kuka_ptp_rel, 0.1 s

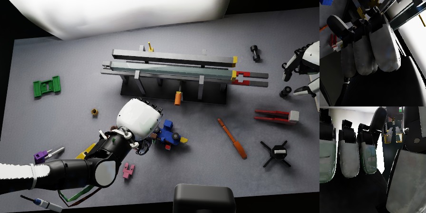R joints -66 -65 113 -34 67 19, 451 -256 79, -52 78 -34, -83 -55 0, 32, tips 48 102 69, 50 46 74, 23 76 8, 36 74 -7, 49 74 -22. L joints 50 -41 22 132 46 -73, 282 135 106, -12 -51 -85, 94 -33 7, 22, tips 27 -103 63, 26 -55 66, 13 -81 3, 28 -79 -10, 44 -78 -23. Camera 142 22 852, 28 12 -95, 7 -99 -11

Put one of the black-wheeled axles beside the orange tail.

R: PTP_REL {A1 0.02, A2 -0.04, A3 0.06, A4 -0.01, A5 0.08, A6 0.03}
R: GRIP(38.1)
L: GRIP(27.7)
